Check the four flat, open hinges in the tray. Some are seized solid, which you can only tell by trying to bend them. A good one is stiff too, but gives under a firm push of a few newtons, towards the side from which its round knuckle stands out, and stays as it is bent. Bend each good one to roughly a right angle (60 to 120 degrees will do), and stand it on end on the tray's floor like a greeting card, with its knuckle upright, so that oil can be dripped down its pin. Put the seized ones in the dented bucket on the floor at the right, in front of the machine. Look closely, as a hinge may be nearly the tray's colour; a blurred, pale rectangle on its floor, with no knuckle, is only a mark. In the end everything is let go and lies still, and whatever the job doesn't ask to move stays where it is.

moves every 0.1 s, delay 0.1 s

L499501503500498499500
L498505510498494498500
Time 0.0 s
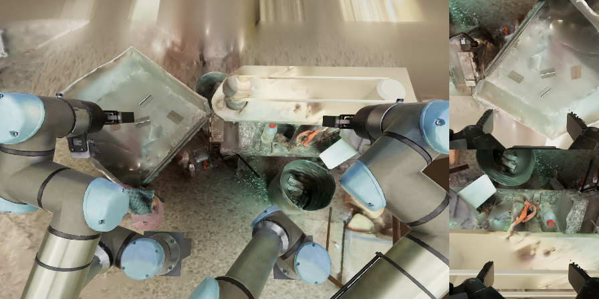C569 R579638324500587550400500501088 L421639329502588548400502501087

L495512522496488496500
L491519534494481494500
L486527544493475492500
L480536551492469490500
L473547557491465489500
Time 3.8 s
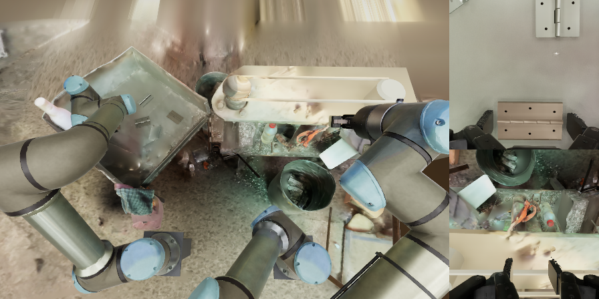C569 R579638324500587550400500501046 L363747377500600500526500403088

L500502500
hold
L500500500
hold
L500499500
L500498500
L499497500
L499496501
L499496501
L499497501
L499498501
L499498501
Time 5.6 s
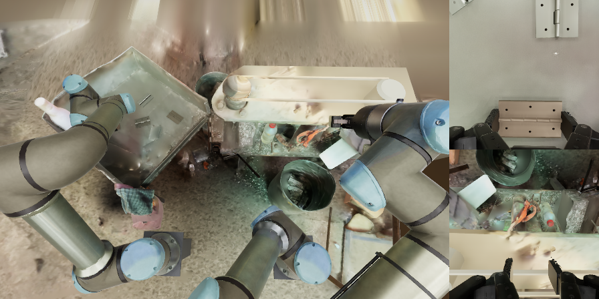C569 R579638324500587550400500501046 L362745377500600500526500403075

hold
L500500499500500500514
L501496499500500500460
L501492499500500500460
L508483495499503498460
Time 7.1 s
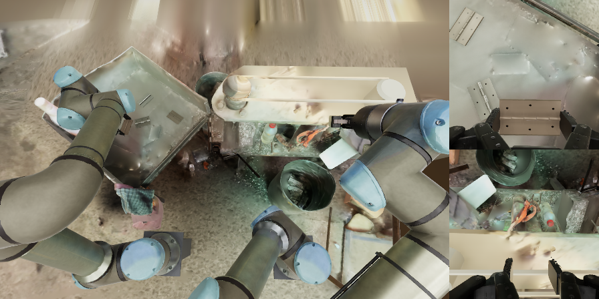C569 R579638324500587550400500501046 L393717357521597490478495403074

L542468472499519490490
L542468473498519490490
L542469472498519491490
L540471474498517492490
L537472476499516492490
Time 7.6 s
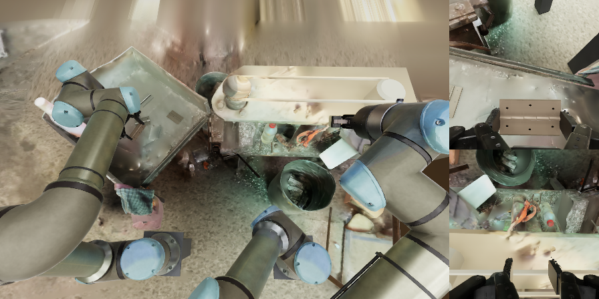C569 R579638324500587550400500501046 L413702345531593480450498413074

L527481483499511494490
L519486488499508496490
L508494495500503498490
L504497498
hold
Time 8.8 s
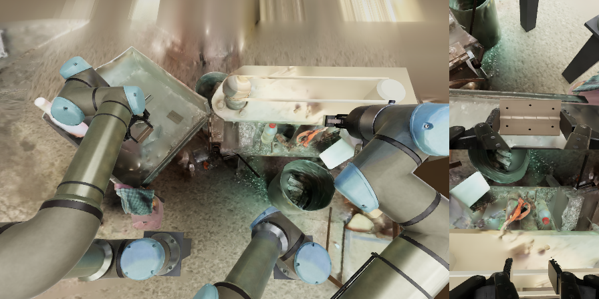C569 R572641326496585552400494502046 L420696340534591475441500420074

R439526513506501512500
R429529508506501514500
R421532502505500517500
R416534494505499519500
R413534485503498520500
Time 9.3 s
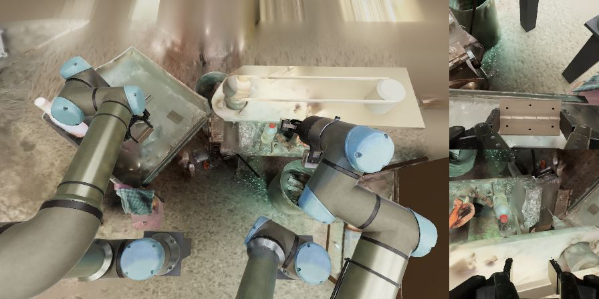C569 R540655329478577560404471502046 L420696340534591475441500420074

R413534475501498520500
R417533467499497520500
R424531461498496520500
R432528458497496518500
R443524458496496516500
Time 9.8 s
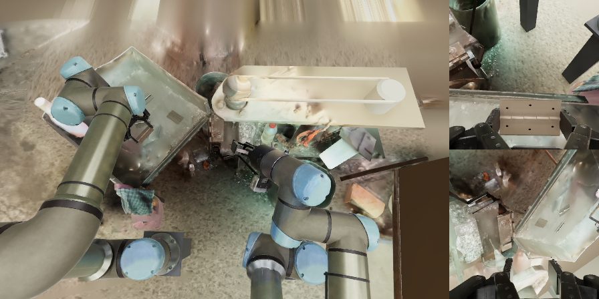C569 R504669315452566558418443498046 L420696340534591475441500420074

R454520461495497513500
R468515469496497510500
R480510480498498506500
R492504491
R497501497
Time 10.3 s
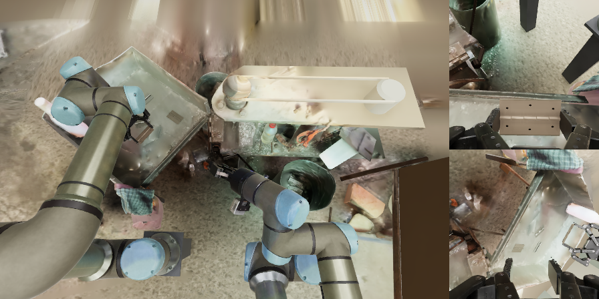C569 R490676303441561553427432498046 L420696340534591475441500420074

hold
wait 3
R499499502
R497496506499501501500
R493491514498502502500
R487486522498503503500
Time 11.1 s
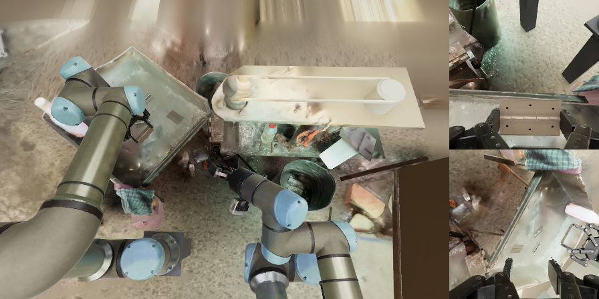C569 R488674304441561553428431499046 L420696340534591475441500420074

R481484529498503504500
R474485535497504506500
R466488540496504507500
R457493544496505508500
R449499545496505509500
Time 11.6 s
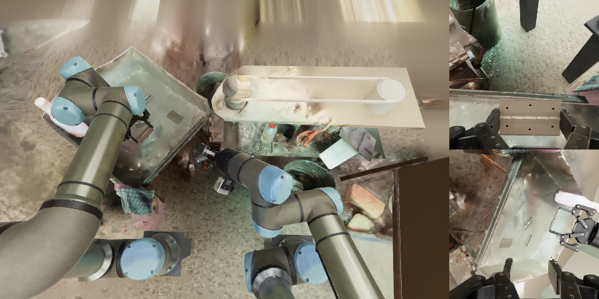C569 R476668320439558553435425507046 L420696340534591475441500420074

R442507543496505511500
R435515538496505512500
R431523532496505512500
R430529524495504512500
R432534516495503512500
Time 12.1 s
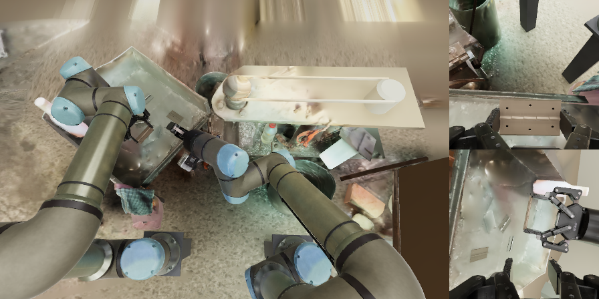C569 R447676337433550555450415517046 L420696340534591475441500420074

R436536508495503511500
R444536502496503510500
R454532498496502509500
R466525497497501507500
R479516497498501504500
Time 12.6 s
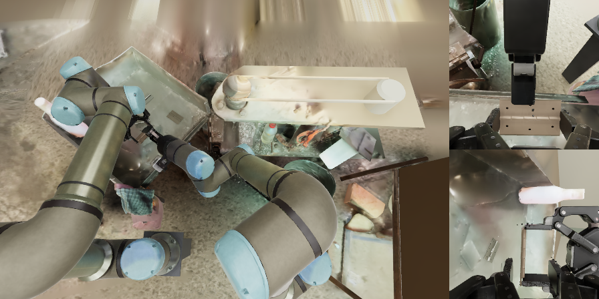C569 R423691338428543554465410525046 L420696340534591475441500420074

R491507499
R498501500
hold
hold
hold
R498498499500500500460
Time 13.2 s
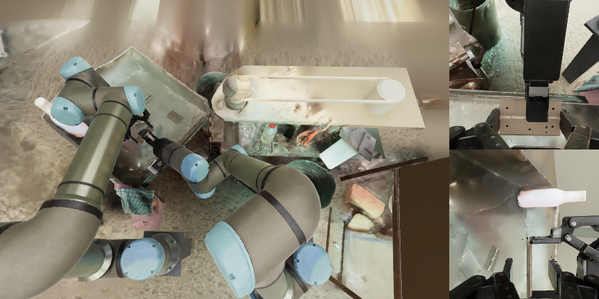C569 R420693338428543554466410525046 L420696340534591475441500420074

R497497499500500500460
R498498498500500500460
R499498499500500501471
R500499499500500501486
R499496500
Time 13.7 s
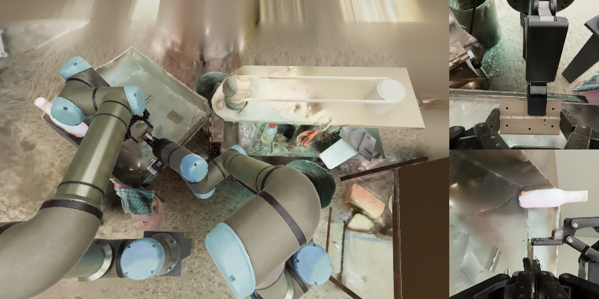C569 R420694338428543554466410527003 L420696340534591475441500420074

R499495500
R499495500
R499495500
R499495500
R499495500
R499495500
R499495500 L500500500499500500514
R499495500502499500498 L499500500499500500514
R499495500512493493498 L499501501499500500514
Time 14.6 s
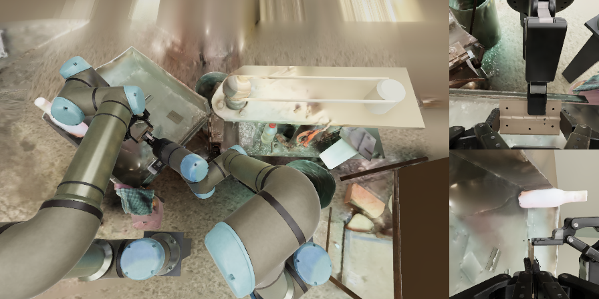C569 R420693338427543554466410526003 L420696340534590474441500420080

R499498500520488485498 L498501502500500500508
R500499500523487483498 L498501502
R500500500525485481498 L497500502
R500499499530483478498 L497500502
R500501499532481476498 L497500502
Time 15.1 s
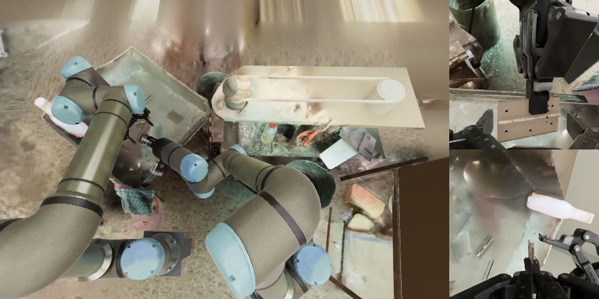C569 R420692338427542554442421483003 L420697340534590474441500420088

R501501500532482477498 L497500502
R500501500532481476498 L497500502
R500502500531482477498 L497500502
R500502500532482475498 L498501502
R500501500534481475498 L497501503
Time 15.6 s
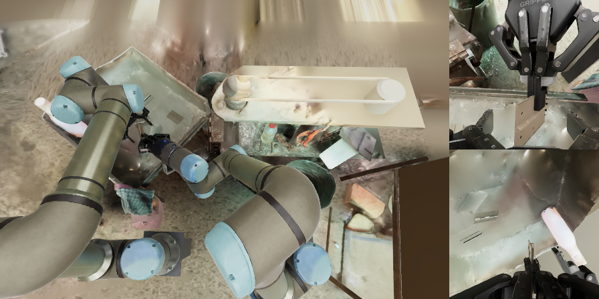C569 R420692338427542554432467435003 L419698341534590474441500420088

R500502500531482476498 L497501502
R500501500517489487498 L498500502
R501502500505496495498
hold
hold
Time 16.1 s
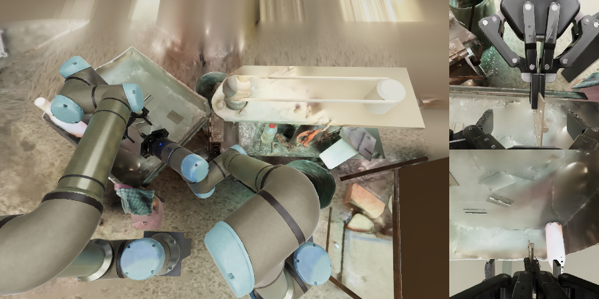C569 R420692338427542554441500420003 L418698341534590474441500420088

hold
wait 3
L492489502500500500460
L485478504500500500460
L483475505500500500460
L487481504500500500460
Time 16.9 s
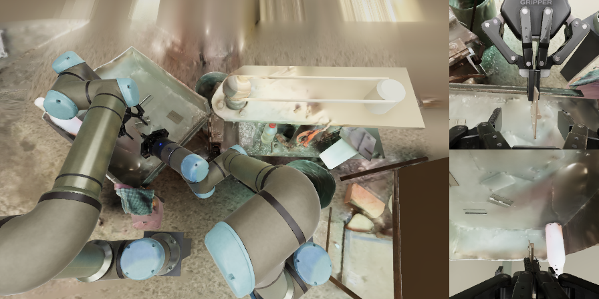C569 R420692338427543554441500420003 L414692343534590474441500420054

L493491502500500500460
L497496500500500500460
L500500499500501500471
L500500499500501500486
hold
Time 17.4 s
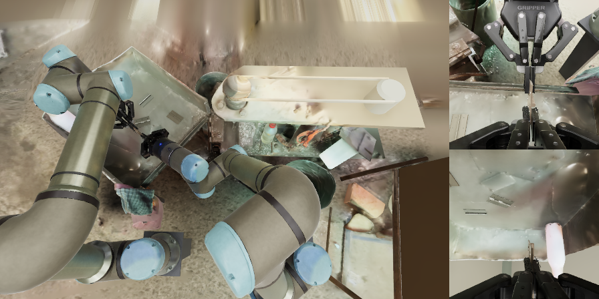C569 R420692338427543554441500420003 L413689343534590475440500420003

hold
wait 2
L500500499499497501498
L500500499498494502498
L499500498497492502498
L500500500500500500498
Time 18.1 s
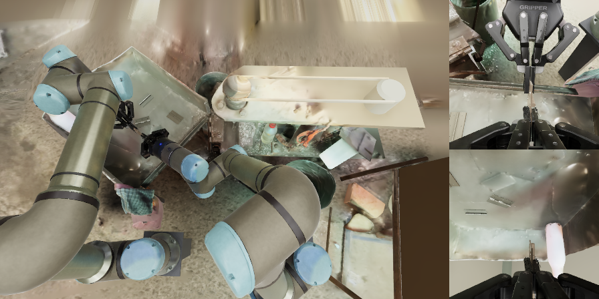C569 R420692338427543554441500420003 L412689343534591474445497417003

L500500500500500500498
hold
hold
hold
hold
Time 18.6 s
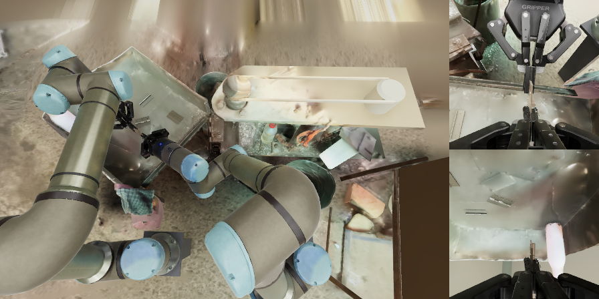C569 R420692338427543554441500420003 L412689343534591474445497417003

L500500501500500500540
L500500501500500500540
L500500500500500500540
L500500500500500500540
L500500500500500500540
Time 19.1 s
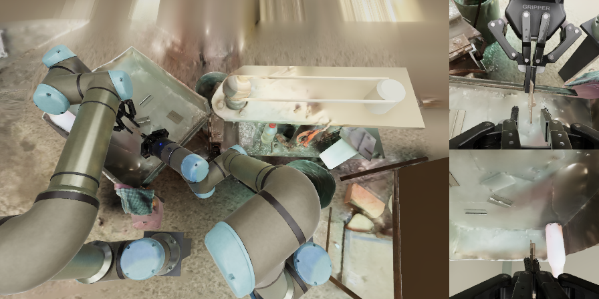C569 R420692338427543554441500420003 L412689343534591474445497417035

L500500500500500500540
L500500500500500500534
L500500500500500500522
L500500500500500500509
hold
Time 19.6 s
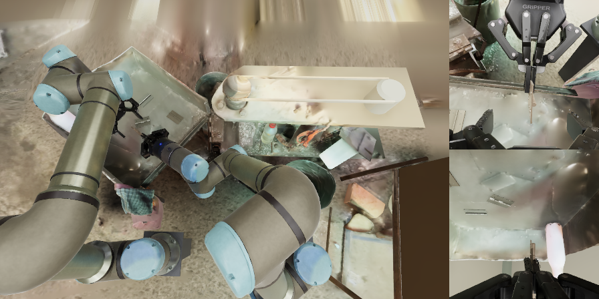C569 R420692338427543554441500420003 L412689343534591474445497417088

hold
R504497497
R508493494
R519484486499501500498
R527479480498502500498
R537472475493504500498
R541470474489506500498
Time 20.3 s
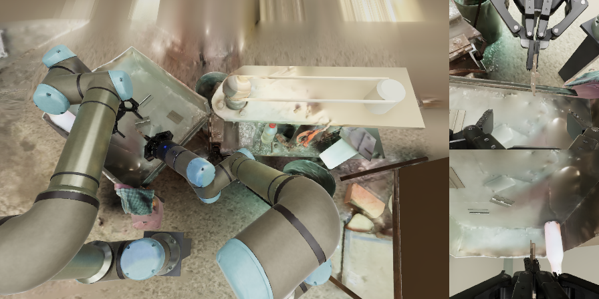C569 R427686332428544554439498420003 L412689343534591474445497417088

R544467473485508500498
R545468472484510500498
R546467471482510500498
R546467471482511500498
R546467471482510500498
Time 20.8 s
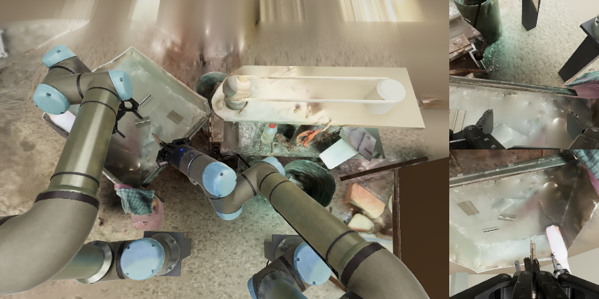C569 R449670318436558550428478434003 L412689343534591474445497417088

R545467472482510500498
R545467472482510500498
R545465472482510500498
R545466471483510500498
R545465472483510500498
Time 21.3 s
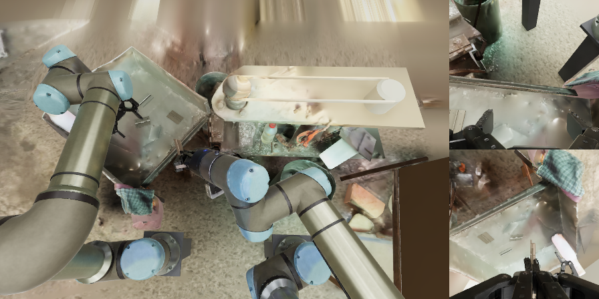C569 R470655305443571541419462455003 L412689343534591474445497417088

R543468473483510500498
R542469474483510500498
R531477481488507501498
R521483487492505500498
R509493494497502500498
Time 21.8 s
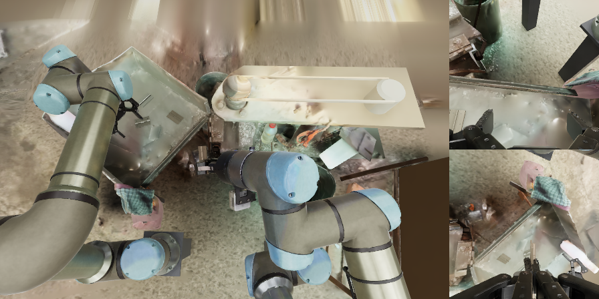C569 R486643295448579532415454475003 L412689343534591474445497417088

R504496497
hold
hold
hold
R507510511498504499498
R526536536492514497498
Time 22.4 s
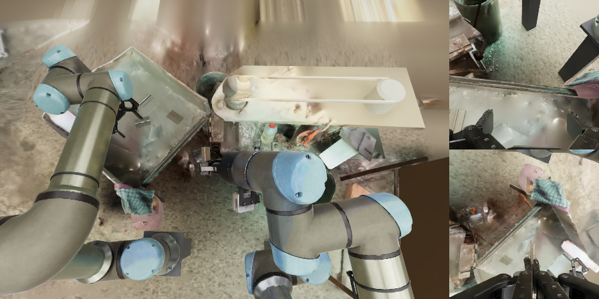C569 R487642294448580531414454476003 L412689343534591474445497417088

R557574566485529494498
R592611582478544491498
R569581554484532493498
R587594542481537493498
R611612525478545491498
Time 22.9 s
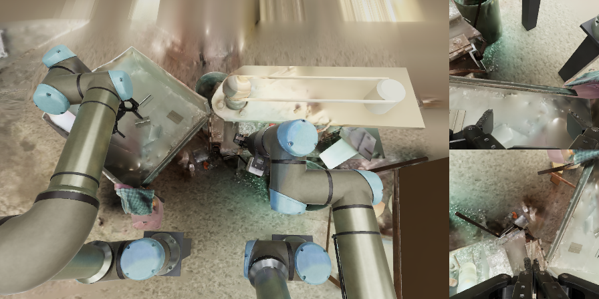C569 R516677320472591530412464529003 L412689343534591474445497417088

R599601519480541492498
R596596490480541492498
R599599466479544492498
R586587466481539493498
R566570452483534494498
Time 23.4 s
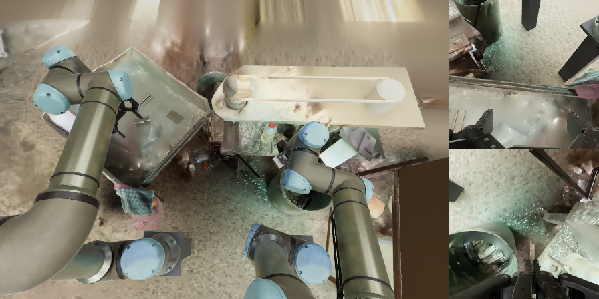C569 R566727316500600504456497590003 L412689343534591474445497417088

R555561443484533494498
R559569428481537493498
R531538451488523495498
R511516477494510498498
R502504495498503500498
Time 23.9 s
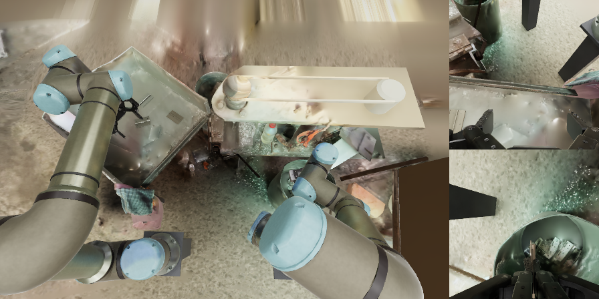C569 R583748295505598483494518598003 L412689343534591474445497417088

hold
hold
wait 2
R501501501
R505507505501503500498
R510515510502506501498
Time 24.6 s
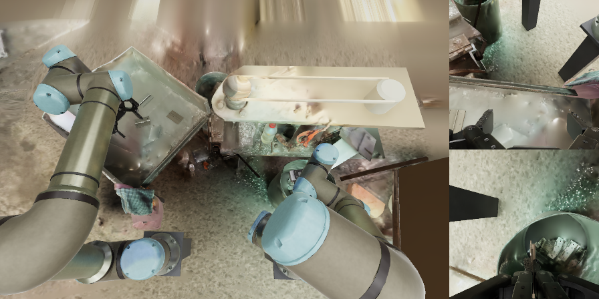C569 R584749295504598482495518598003 L412689343534591474445497417088

R515525514502510502498
R518533517502513502498
R521542518502515502498
R522549517503517503498
R522557514503518504498
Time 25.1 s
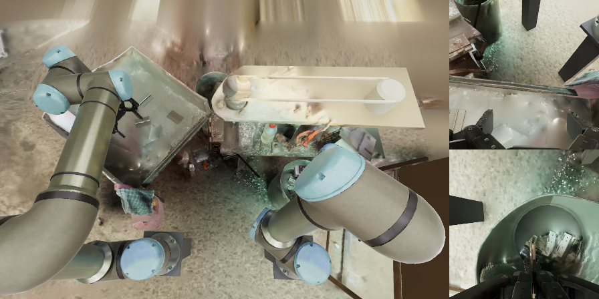C569 R592764303498599486514514598003 L412689343534591474445497417088

R521562510503520504498
R518566506502520504498
R514567502502520504498
R509567498502519503498
R504564494502518503498
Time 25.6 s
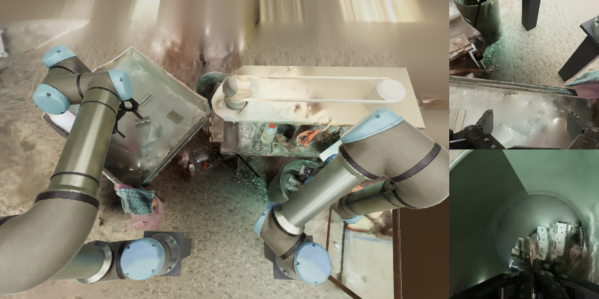C569 R599791306489599491540512591003 L412689343534591474445497417088

R499558491502517503498
R496550490502515503498
R495541490502513503498
R495531492501509502498
R496519495501506501498
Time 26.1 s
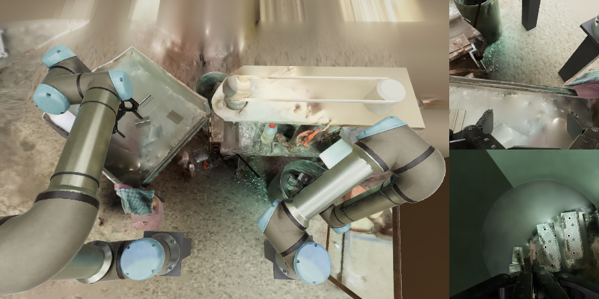C569 R598816302483598498561512578003 L412689343534591474445497417088

R498508498
R500502499
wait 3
R499501499
R499502499
R500503500
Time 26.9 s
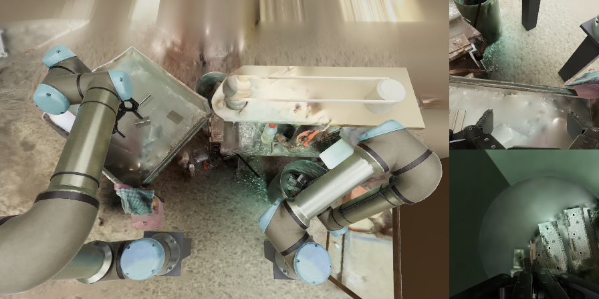C569 R597818301483599499563512577003 L412689343534591474445497417088

R500503500
R501503501
R501502500
R501502501
R501503500
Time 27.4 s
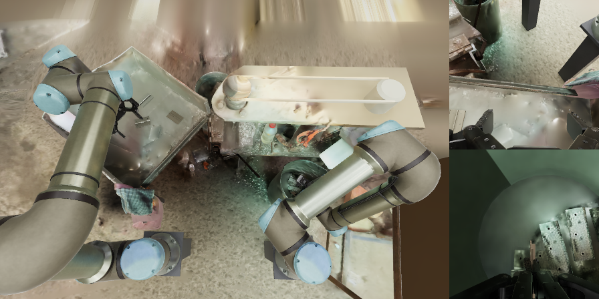C569 R597819301483598499563512577003 L412689343534591474445497417088

R501503501
R501503501
R501502501
R500503500
R500503501
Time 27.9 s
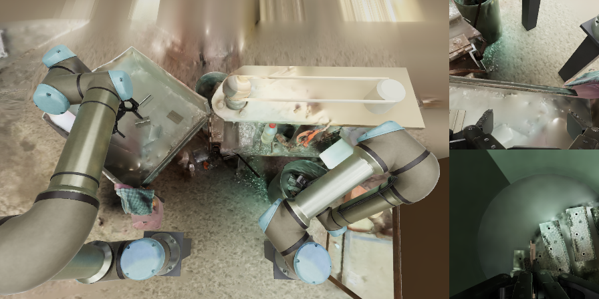C569 R597820301483598499563512577003 L412689343534591474445497417088

R500503501
R501503501
R501503500
R501503501
R501502501
